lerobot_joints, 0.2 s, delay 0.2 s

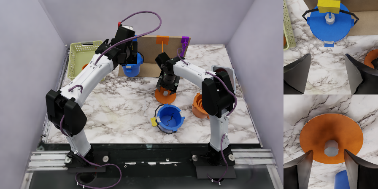R joints 29 121 94 -54 9 49, 365 -101 52, 20 -7 -98, -36 -93 -1, 59. L joints -29 103 100 -40 -18 -17, 438 114 249, 76 -5 -65, -7 -100 -1, 65. Camera -109 44 852, 49 -1 -87, -1 -100 0
{"right_j1.pos": 28.8, "right_j2.pos": 121.2, "right_j3.pos": 94.4, "right_j4.pos": -54.4, "right_j5.pos": 9.5, "right_j6.pos": 49.5, "right_grip.pos": 67, "left_j1.pos": -29.2, "left_j2.pos": 102.8, "left_j3.pos": 100.0, "left_j4.pos": -40.3, "left_j5.pos": -18.3, "left_j6.pos": -17.0, "left_grip.pos": 74}

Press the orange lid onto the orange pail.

{"right_j1.pos": 29.0, "right_j2.pos": 122.4, "right_j3.pos": 92.9, "right_j4.pos": -53.6, "right_j5.pos": 9.7, "right_j6.pos": 50.1, "right_grip.pos": 66, "left_j1.pos": -29.2, "left_j2.pos": 102.8, "left_j3.pos": 100.0, "left_j4.pos": -40.3, "left_j5.pos": -18.3, "left_j6.pos": -17.0, "left_grip.pos": 74}
